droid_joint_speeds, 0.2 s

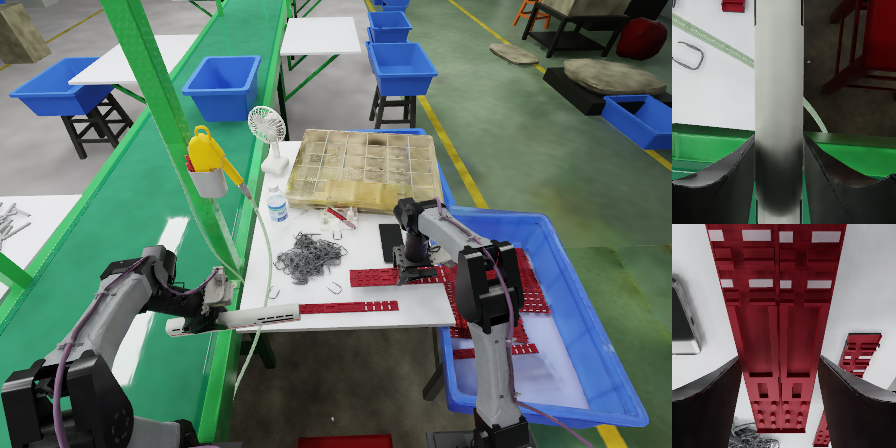R joints 12 129 108 -71 4 102, 424 -194 48, 0 -8 -100, -100 -1 0, 56. L joints 10 83 64 -72 46 97, 257 257 132, 12 -71 -69, -99 -10 -8, 32. Camera -94 0 816, 69 -1 -73, -3 -100 -1

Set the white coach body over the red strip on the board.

[0.03, 0.05, -0.01, 0.06, 0.00, 0.02, 0.83, -0.36, -0.03, -0.06, 0.32, -0.02, -0.46, 1.00]
